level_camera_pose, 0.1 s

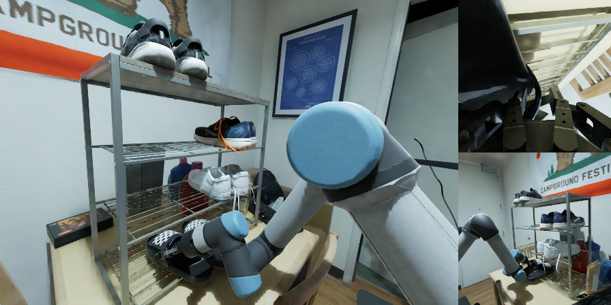R -184 434 495, -79 58 22, -48 -34 -81, 32. Camera 515, 1 16 99, 100 -6 0
R454609374421558522452466419032

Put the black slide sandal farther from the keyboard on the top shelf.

R453609374422558522452466419032
